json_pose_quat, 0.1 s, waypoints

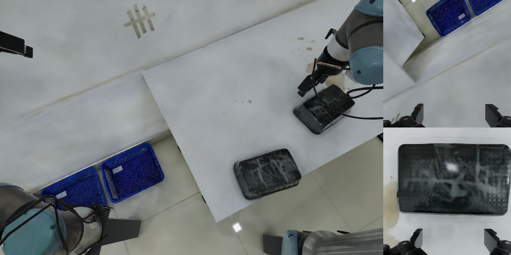R 525 -323 40, 1 0 -100, -65 76 0, 88. L 369 455 310, 47 -1 -88, 0 100 -2, 87. Camera 71 14 657, 40 7 -91, 11 -99 -3
{"right": {"position": [0.525, -0.323, 0.040], "rotation": [0.003, -0.345, 0.938, 0.001], "gripper": 0.088}, "left": {"position": [0.369, 0.455, 0.310], "rotation": [0.242, -0.001, 0.970, -0.008], "gripper": 0.087}}

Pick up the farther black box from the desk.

{"right": {"position": [0.520, -0.323, 0.015], "rotation": [0.002, -0.339, 0.941, 0.001]}}
